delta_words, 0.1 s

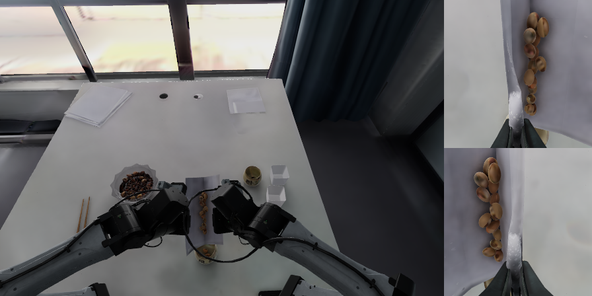R 0 660 278, -35 82 45, 94 27 23, 8. L -108 661 274, 31 82 48, 95 -27 -15, 8. Camera 857, 0 78 63, 100 0 0

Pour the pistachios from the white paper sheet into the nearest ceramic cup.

R right 7 down 1 near 6 tipaway 6 cw 3 tipright 1 close 8 L left 4 up 1 near 7 tipaway 6 ccw 3 tipleft 1 close 8
